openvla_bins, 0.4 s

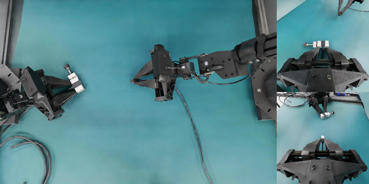R 1 -37 645, -84 16 52, -9 -98 16, 13. L -221 -12 672, 70 -29 66, 51 85 -16, 29. Camera 674, 0 -20 -98

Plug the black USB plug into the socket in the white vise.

98 121 130 136 123 104 0 126 129 129 130 126 131 114
